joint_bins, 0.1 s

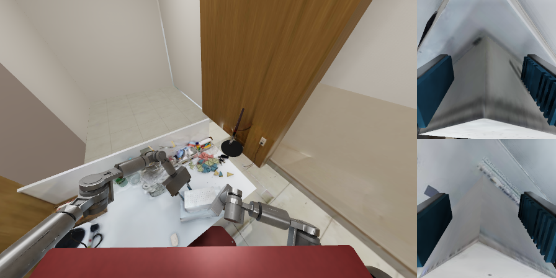R joints 125 -96 17 81 25 -83 23, 280 -49 123, 17 20 -96, -79 62 -1, 56. L joints 25 87 10 -30 64 -70 110, 330 115 120, -30 -37 -88, 79 -61 -1, 57. Torso joints 329. Base. Camera 59 -2 854, 72 -2 -70, -1 -100 1

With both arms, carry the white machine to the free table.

130 127 129 129 130 123 128 190 126 127 129 124 130 127 124 192 128 128 128 128
